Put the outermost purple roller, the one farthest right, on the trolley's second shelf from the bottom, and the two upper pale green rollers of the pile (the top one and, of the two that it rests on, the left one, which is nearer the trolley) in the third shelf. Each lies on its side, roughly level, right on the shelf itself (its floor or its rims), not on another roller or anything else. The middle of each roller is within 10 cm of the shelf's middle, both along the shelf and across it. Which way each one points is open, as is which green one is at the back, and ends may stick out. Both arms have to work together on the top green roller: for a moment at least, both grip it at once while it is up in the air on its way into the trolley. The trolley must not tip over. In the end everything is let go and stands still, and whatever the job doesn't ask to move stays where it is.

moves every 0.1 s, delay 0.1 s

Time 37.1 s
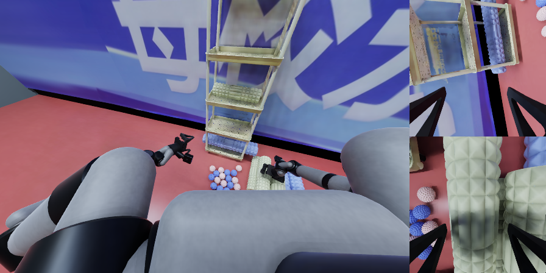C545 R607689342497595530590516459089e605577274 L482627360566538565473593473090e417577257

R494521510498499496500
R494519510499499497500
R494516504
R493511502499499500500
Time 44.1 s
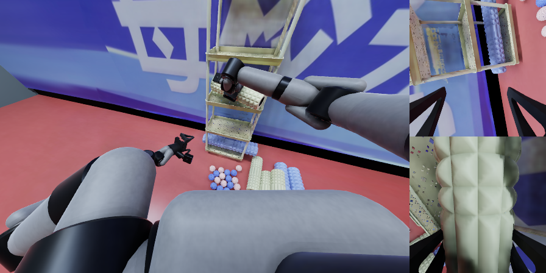C545 R541572408531558575543421543074e574536310 L482627360566538565473593473090e417577257

R481494529508488490490
R497495520502485495490e508490496
R509498514498484498490e522490493
R519507503492487501490
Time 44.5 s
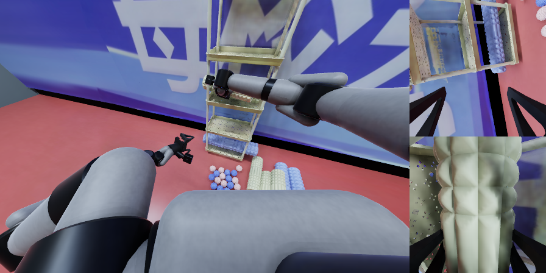C545 R526567419520550584527415544074e562529312 L476623361566538565473593473090e411573258

R524510498490491503490
R517512496489495505490
R511514495488497506490
R506517496489499505490
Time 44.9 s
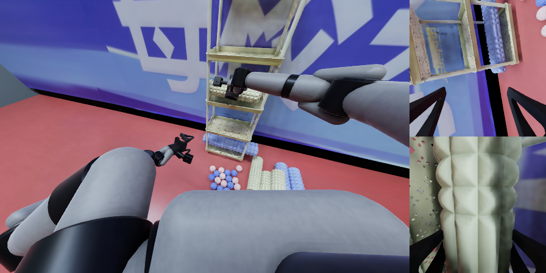C545 R533573418507563577525424560074e571526308 L476623361566538565473593473090e411573258

R503517498490500505490
R502516498491501504490
R500512499494500503490
R497505500498500502518
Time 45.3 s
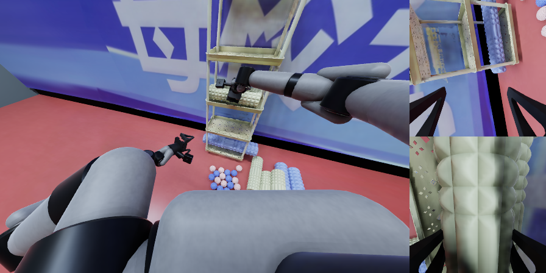C545 R535578416503573568528434570074e571525308 L476623361566538565473593473090e411573258

R498503501500500501518
R498503501500500501516
R498503500
R499503500
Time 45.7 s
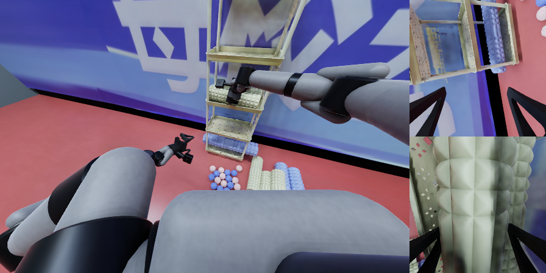C545 R535578416502574567528435571089e571525308 L476623361566538565473593473090e411573258

R500503501
R500503501
R500502500
hold
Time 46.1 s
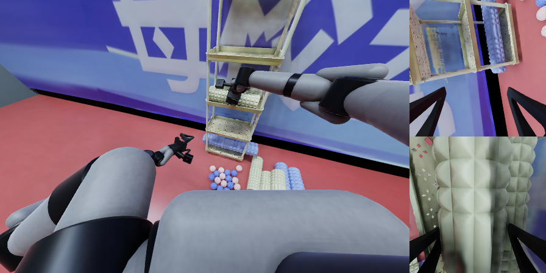C545 R535579416501574567529436571090e571525308 L476623361566538565473593473090e411573258

hold
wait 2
R499498498
R498495496
R495487490
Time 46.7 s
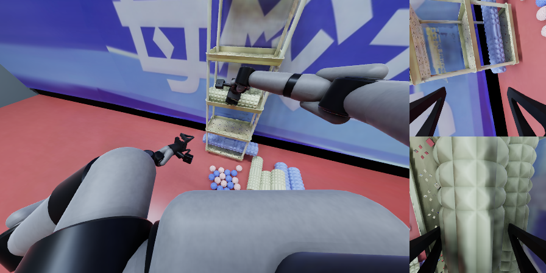C545 R534579416501575567529436571090e571525308 L476623361566538565473593473090e411573258

R496481485
R500481477499504502500
R504485470497506505500
R512493464495509511500
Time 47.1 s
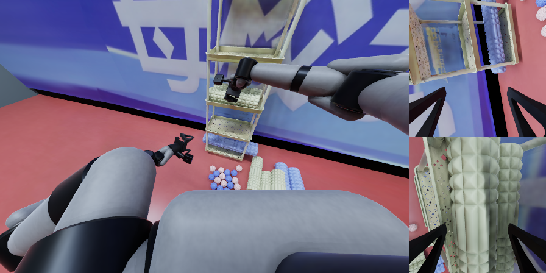C545 R531572409500575566533438571090e575522306 L476623361566538565473593473090e411573258

R519498461494513514500
R528513458491515517500
R530528454488515519500
R536539456487514518500
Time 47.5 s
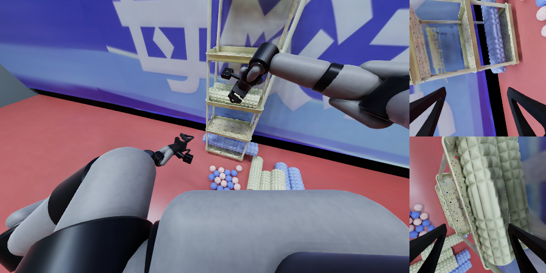C545 R536568394492579561557454568090e588525300 L476623361566538565473593473090e411573258

R538543459488513517500
R540552462488511517500
R540555464488509517500
R543557465488509516500e530513459
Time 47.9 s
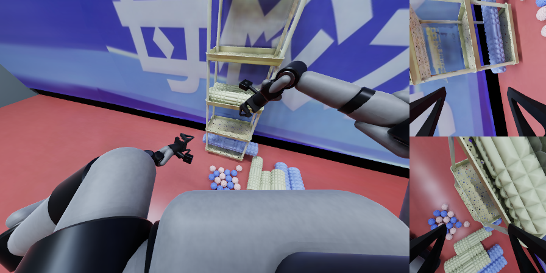C545 R549582379479584551576481562090e603534288 L476623361566538565473593473090e411573258

R540555464488508516500e526508460
R541557464489508515500
R542557464490508513500
R545553467492507511500
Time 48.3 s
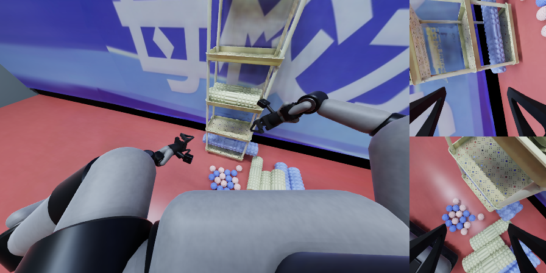C545 R565601368466583544584506553090e612536274 L476623361566538565473593473090e411573258

R546550470492507509500
R550551471492508507500
R548551471493507507500
R547552469493507507500
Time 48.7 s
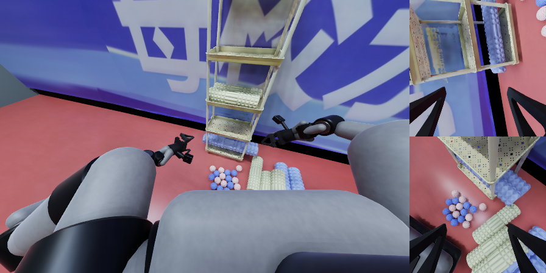C545 R583618359460581542587521545090e615534266 L476623361566538565473593473090e411573258

R547552468493507507500
R545547466494508507500
R544543463494508506500
R542534455495511505500
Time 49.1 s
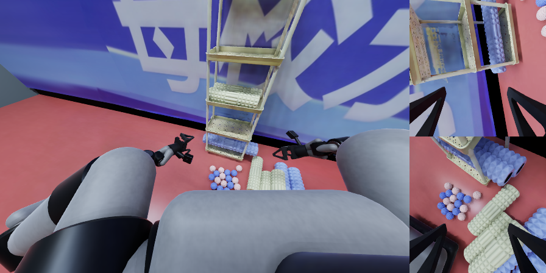C545 R601635349456580541589531534090e616536263 L476623361566538565473593473090e411573258

R541526450497512504500
R540518442497514502500
R542512439498515500500
R542509437498515499500
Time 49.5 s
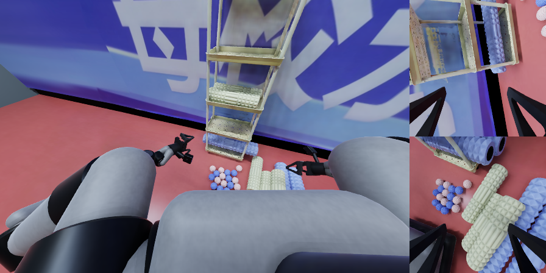C545 R617643330460579547592536517090e616533259 L476623361566538565473593473090e411573258

R540507439498515500500
R539507440499515501500
R540507439499516500500
R539508438498515500500
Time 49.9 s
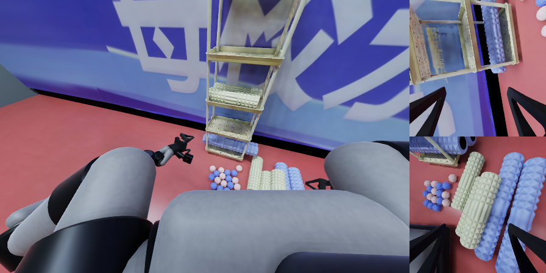C545 R633645308471579555593537497090e616527257 L476623361566538565473593473090e411573258

R538507439499515500500
R534506447499513500500
R527506452499511501500
R518505468499507501500
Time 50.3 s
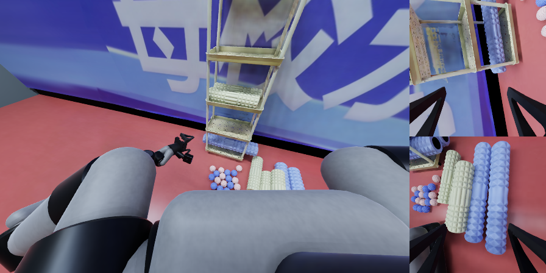C545 R648647287483579559591536478090e616529255 L476623361566538565473593473090e411573258

R511505477499505500500
R501505488
R498504491
R498503494
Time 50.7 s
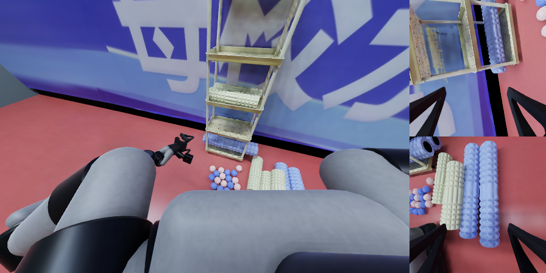C545 R653647281487579560589536473090e616530255 L476623361566538565473593473090e411573258

R498503495
R498503494
R498503494
R499503496
R500502498
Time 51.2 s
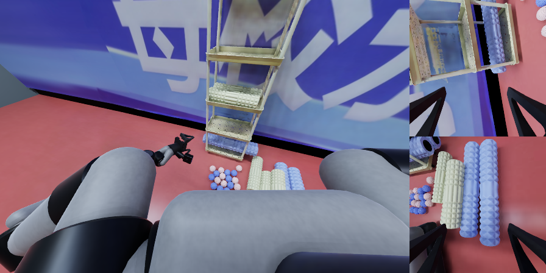C545 R652647280486579560589536473090e616531255 L476623361566538565473593473090e411573258

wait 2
R500508499e500508500 L500508500e500508500
R500515499e500515500 L500515500e500515500
R498520500e500520500 L500519500e499520500
R498520502e499520501 L501520498e496522500
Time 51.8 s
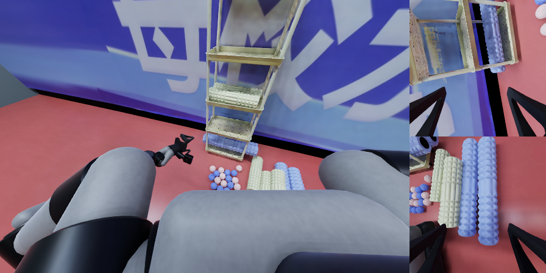C545 R652651279486579559589536472090e616533254 L476626362565538565473592473090e412575258

R500521502e499522501 L501522498e494525500
R500522502e499523501 L501523499e495526500
R500521503e499522501 L501521499e495524501
R501522502e499523501 L500522499e494526501
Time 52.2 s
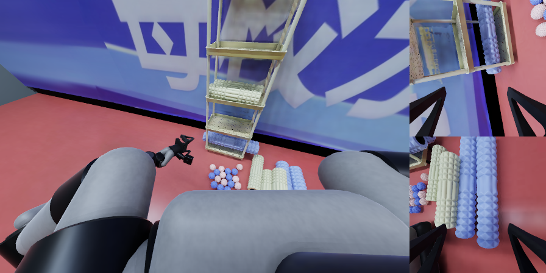C545 R658654277486579559589537472090e622537252 L483630361566538565473592473090e418578257

R501522502e499523501 L500523500e495526501
R501522502e499523501 L500523501e496526501
R500520503e499521501 L500521501e496524501
R500522502e499523501 L500522500e495525501
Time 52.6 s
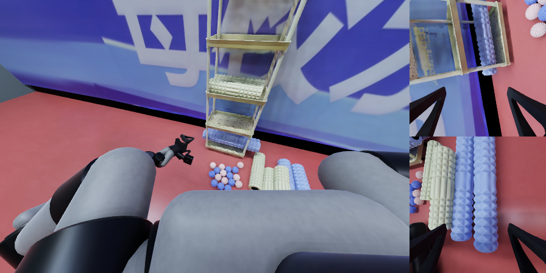C545 R658653278486579559589537472090e622536253 L482628361566538565473592473090e418577257

R500521501e499522501 L501521499e494525501
R501515501e498516501 L501515499e493519501
R501515502e498516501 L501516499e494519501
R501516502e499517501 L500517500e494520501
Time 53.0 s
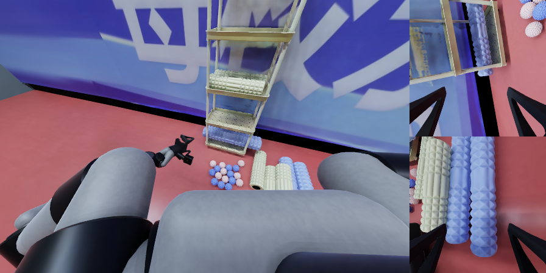C546 R657655277486580559589537472090e622538253 L481631359566538565473592473090e418579256

R501519505e499521501 L500520500e495524500
R501520504e499521501 L500521500e495524501
R500522501e499523501 L500522500e494526501
R500516501e499517501 L501517500e495520501
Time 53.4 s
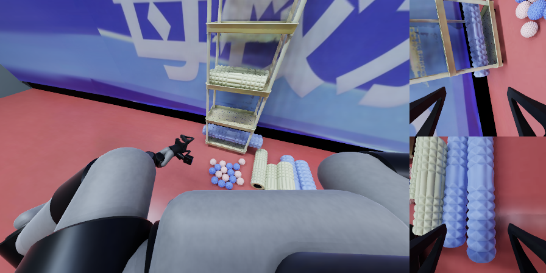C545 R661654277486579559589536472090e625536253 L485629359566538565473592473090e421577256

R500509503e499511500 L500511500e496513500
R501503504e499505500 L499505501e497508500
R501502505e499504500 L499504501e497506501
R501503504e499504501 L500503501e496506501
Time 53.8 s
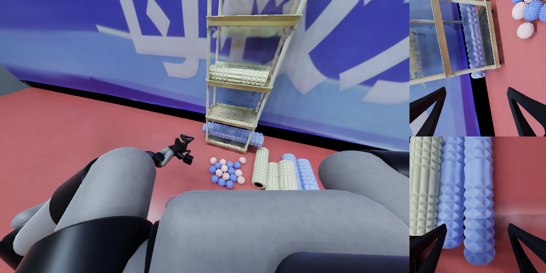C546 R660652277486579559589536472090e624535253 L484628359566538565474593473090e420576256

R500503503e499504501 L500503501e496506501
R500503502e499504501 L499505500e495507501
R500504501e499505501 L499505500e495507501
R500505501e499505501 L500505500e495507501
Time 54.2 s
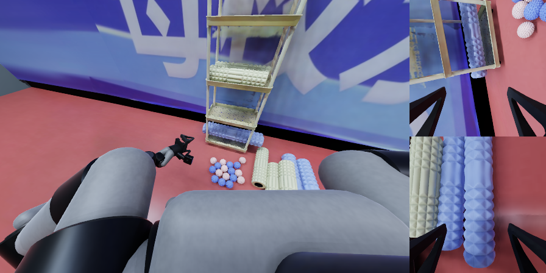C546 R660653278486579560589537472090e624536253 L484628360566538565474593473090e420577256

R501504501e499505501 L500505499e494508501
R501504501e499505501 L500505499e494508501
R501505501e499506501 L500506500e495508501
R500504504e499505501 L499505501e497507501
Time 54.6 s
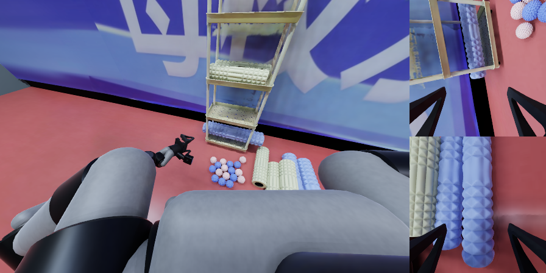C546 R655652272487580559588536470090e619535249 L481627359568538563473593474090e414576257

R500503503e499504501 L500504500e497506501
R500501504e499502501 L500503500e496505501
R499502501e499502501 L500502500e496505501
Re499502501 L499502500e496504501
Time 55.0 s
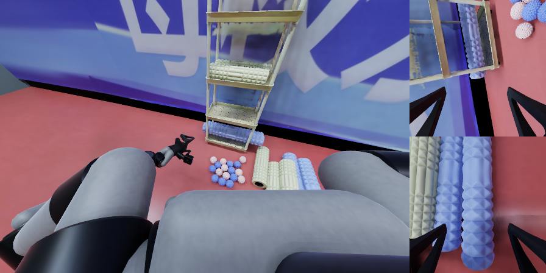C546 R656652273487579560588536470090e619535249 L481627359568538563473593474090e414576257

Re499502501 L499502500e496504501
R500500502e499501501 L499502501e496504501
L499502501e496504501
L499502501e496504501
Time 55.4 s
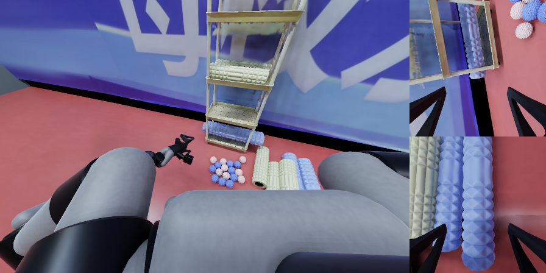C546 R655652273487579560588537471090e619535249 L481627359567538563473593474090e415576257

Le495504501
Le495504501
Le495504501
Le495504501
Le495504501
R499507504
R499512508500500501500
R498525517500500503500
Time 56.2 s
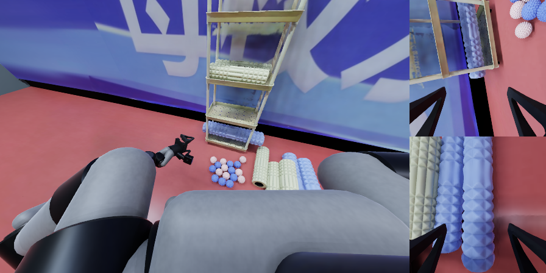C546 R656652275487579560588537471090e619536249 L481627359567538564473593473090e415576257

R496537520500500504500
R493542522500501504500
R490543519499501504500
R491537517
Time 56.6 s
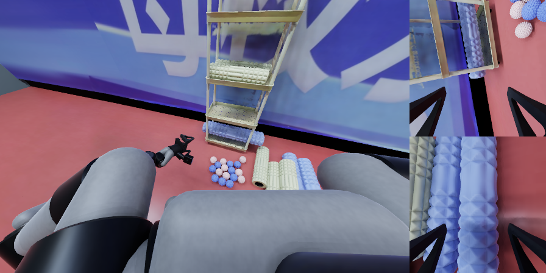C546 R655664285484577562587541472090e619547249 L481627359567538564473593473090e415576257

R493531516
R494526512
R494523512
R495517509
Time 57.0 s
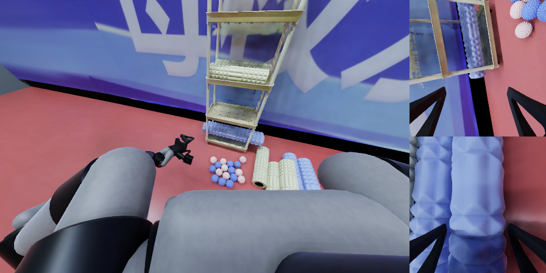C546 R653675291483577561586542472090e617559248 L481627359567538564473593473090e415576257

R496512507
R500506504
R500503503
R499503502500500500460
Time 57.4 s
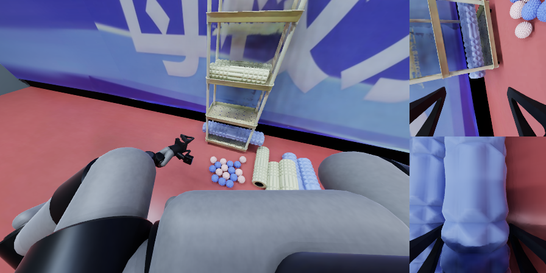C546 R652678293483578561586542471090e616563249 L481627359567538564473593473090e415576257

R499502502500500500460
R500502501500501500460
R501502501500501500460
R501502501500501500460
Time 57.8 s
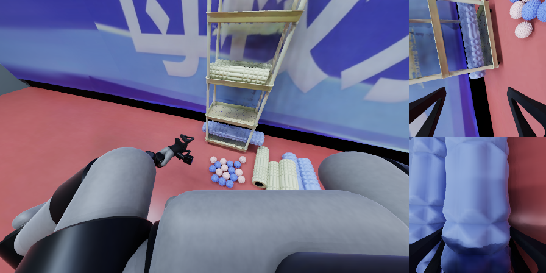C546 R651678293482577561586542472077e616563249 L481627359567538564473593473090e415576257

R500502501500501500460
R501502501
R501502501
R501502501
R501502501
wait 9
R501499501
R502496500
R506485499
R507476499
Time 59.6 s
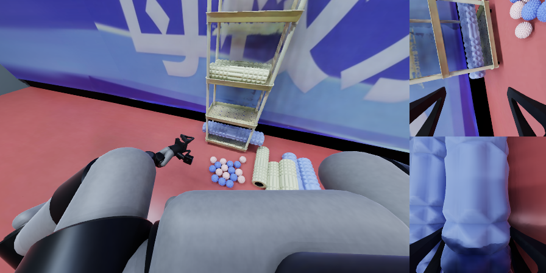C546 R651678293482577561585543471077e616561249 L481627359567538564473593473090e415576257

R512460501502497498490
R515448508504496497490
R513437516507492496490
R508434519509489497490
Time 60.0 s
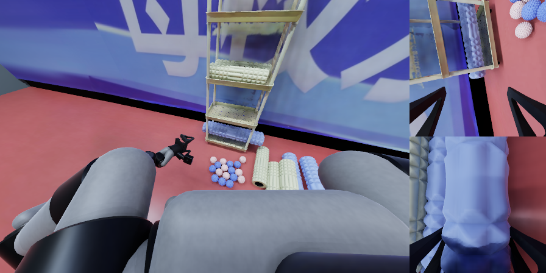C546 R652665291481578560586542473077e619549250 L481627359567538564473593473090e415576257

R502434521510485498490
R498435521511483498490
R492438522511481497490
R487442521510481498490
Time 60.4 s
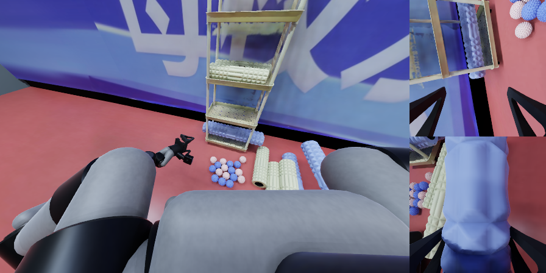C546 R651642297471571564591542495077e619532251 L481627359567538564473593473090e415576257

R476453521508481498490
R468461520507481497490
R455473520506481498490
R450480519505481497490
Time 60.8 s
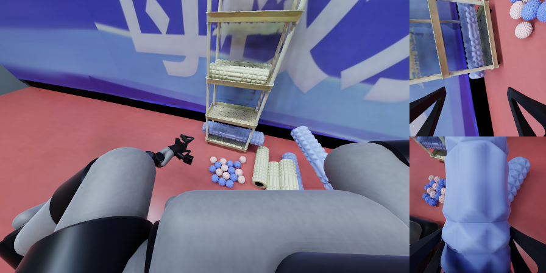C546 R640627304456566561589539522077e617520251 L481627359567538564473593473090e415576257

R448484519504482497490
R447482522505481497490
R449482523505482497490
R448483520505482497490
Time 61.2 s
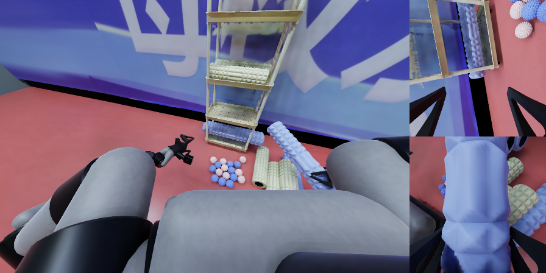C546 R618622311444566550582535546077e615514251 L481627359567538564473593473090e415576257

R453487516504484497490
R460488514503486498490
R474491511502491498490
R483492508502494499490
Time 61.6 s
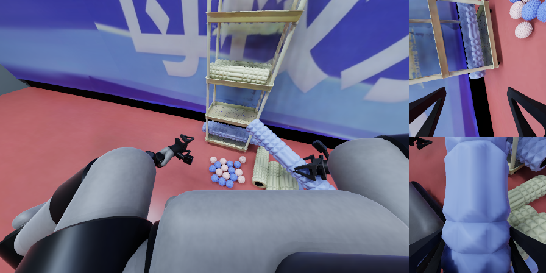C546 R601618317437566540572531563077e615512252 L481627359567538564473593473090e415576257

R493495504501497499490
R497496503
R499496503
R498496503
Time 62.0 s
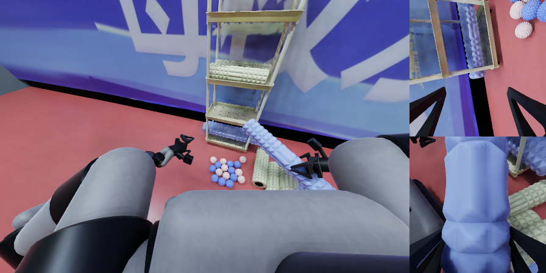C546 R598618318436567539570530565077e614511252 L481627359567538564473593473090e415576257

R498495503
R498495503
R499497502
hold
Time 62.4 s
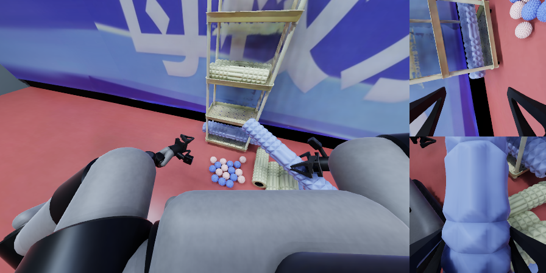C546 R598617319436567539570529565077e614511252 L481627359567538564473593473090e415576257

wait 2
R495497507502499498490
R490494513502500496490
R479486527504500491490
R473481536506500487490
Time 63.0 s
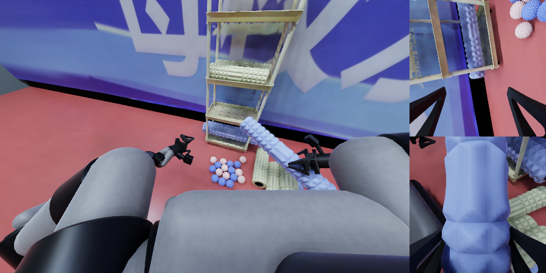C546 R595615322439568540571525566077e614510252 L481627359567538564473593473090e415576257

R467476542507499486490
R466477543507500485490
R465480543507500485490
R463480543507500486490
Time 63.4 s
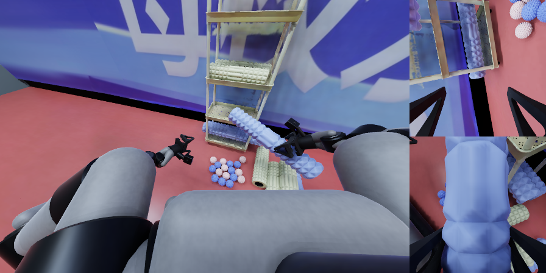C546 R585609341454577545573503569077e618514254 L483631359566538565473593473090e418580256

R466484545509501484490
R468487547511502483490
R467493548512502483490
R466497548512503484490e481584545
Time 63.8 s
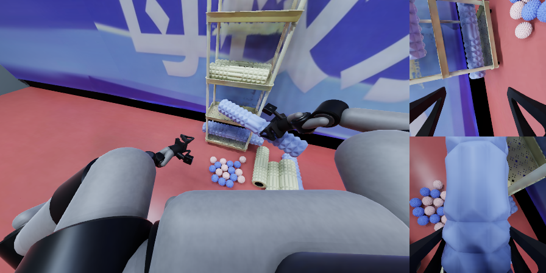C546 R575602359476580556570475567077e621535262 L483631359566538565473593473090e418580256

R464494550513503484490e468557552
R465479556516501483490
R465477553516501486490
R464490542513501488490
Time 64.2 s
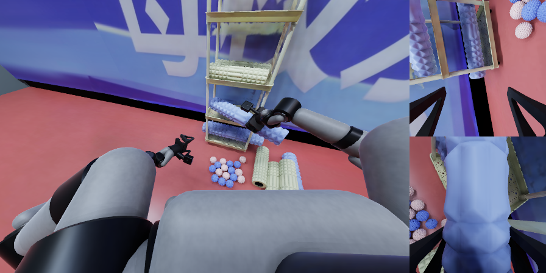C546 R563601377496574567562449559077e611558279 L483631359566538565473593473090e418580256

R465496537511500489490
R466494537511500490490
R467490537512500491490e461513528
R466490536511499491490e460512525
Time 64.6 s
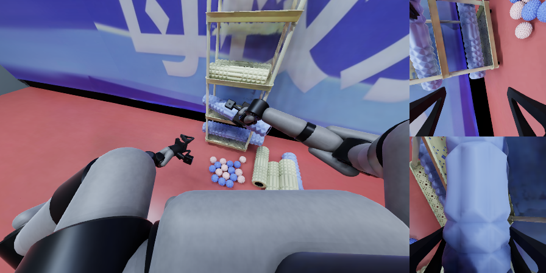C546 R551601391507564577553433551077e597563292 L483631359566538565473593473090e418580256

R465495533508498492490
R465497532507497493490
R467494533509497493490
R467492533509496493490
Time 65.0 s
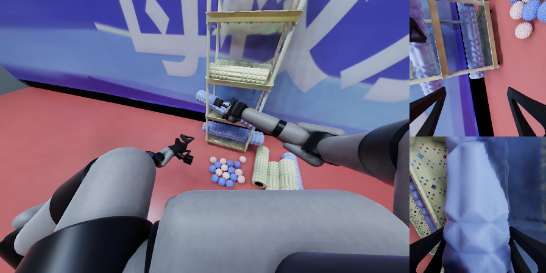C546 R540601404512554583544422545077e583565300 L483631359566538565473593473090e418580256

R470492529509494494490
R474492525508492495490e477502508
R483493521507489495490e491501503
R489497517505487497490
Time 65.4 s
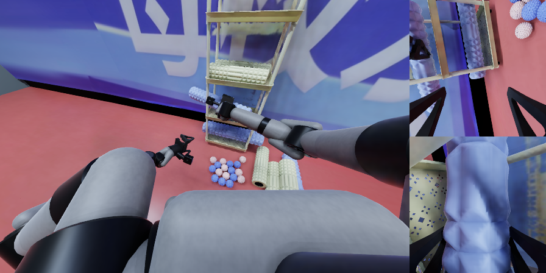C546 R530599415507544589533414540077e573564305 L483631359566538565473593473090e418580256

R499501515503487497490
R508499515503487496490
R521497514503487497490
R529497512501488499490
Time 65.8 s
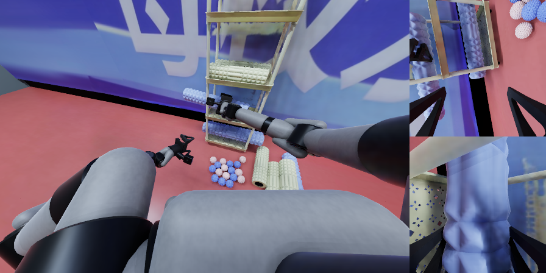C546 R528600421489541590523413543077e576562304 L483631359566538565473593473090e418580256

R536498508499491499490
R537500504498493500490
R531503498498495501490
R528505495497497501490
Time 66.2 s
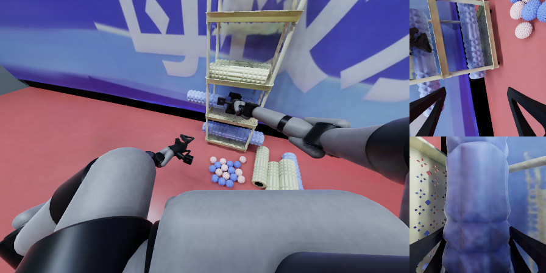C546 R541600423477543587517414547077e584559302 L483631359566538565473593473090e418580256

R520507492497499501490
R515508492498500501490
R512509491498501501490
R511510491498501502490
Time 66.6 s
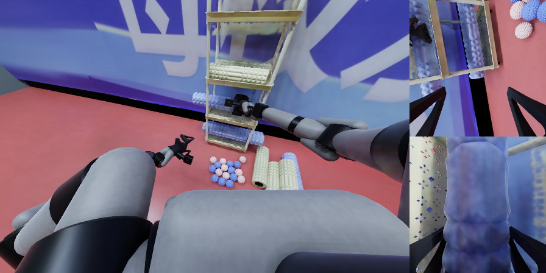C546 R549602420475546585517416551077e590558299 L483631359566538565473593473090e418580256

R508509493
R507507495
R501502497500500500514
R498499499500500501514
